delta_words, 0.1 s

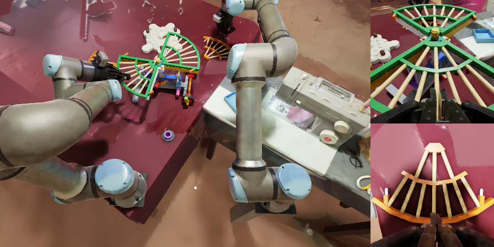R 201 900 1034, -2 100 -3, -69 0 73, 1. L -266 782 650, 62 67 40, 52 3 -85, 8. Camera 975, -1 88 47, 100 1 0

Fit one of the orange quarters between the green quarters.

R down 11 tipaway 0 open 14 L right 0 tipaway 0 close 7
